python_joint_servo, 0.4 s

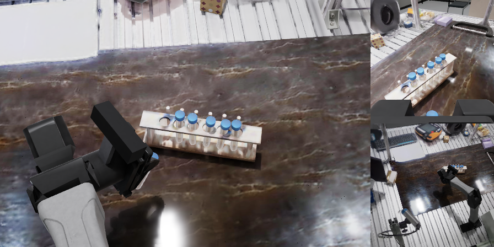R joints 21 115 94 -40 62 61, 472 37 132, 52 -75 -41, -83 -55 -5, 15. Camera 149 6 805, 50 -5 -86, -9 -100 0
arm.servo_j([0.362, 2.015, 1.637, -0.696, 1.086, 1.072])
arm.gripper.move(0.015)

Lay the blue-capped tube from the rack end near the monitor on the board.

arm.servo_j([0.366, 1.948, 1.672, -0.950, 0.733, 1.433])
arm.gripper.move(0.000)
